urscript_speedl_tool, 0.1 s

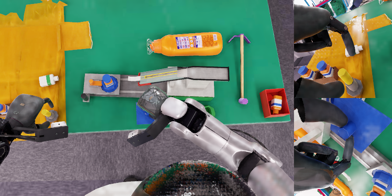R 3 903 175, -5 100 3, -74 -6 68, 16, tips 27 128 103, 34 121 149, 23 95 76, -2 102 77, -25 106 74. L -327 852 160, 16 99 6, -15 9 -98, 46, tips 48 -119 121, 49 -138 149, 20 -97 66, 0 -104 68, -17 -108 66. Camera 985, 0 97 24, 100 0 0

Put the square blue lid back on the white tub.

speedl(in_tool([-0.159, -0.144, -0.002, 0.00, 0.02, -0.02]), a=5) # right
rq_move(228) # right
set_thumb([0.000, 0.000, 0.000]) # right
set_index([0.000, 0.000, 0.000]) # right
set_middle([0.000, 0.000, 0.000]) # right
set_ring([0.000, 0.000, 0.000]) # right
set_little([0.000, 0.000, 0.000]) # right
speedl(in_tool([0.000, 0.000, 0.000, 0.00, 0.00, 0.00]), a=5) # left
rq_move(128) # left
set_thumb([0.000, 0.000, 0.000]) # left
set_index([0.000, 0.000, 0.000]) # left
set_middle([0.000, 0.000, 0.000]) # left
set_ring([0.000, 0.000, 0.000]) # left
set_little([0.000, 0.000, 0.000]) # left
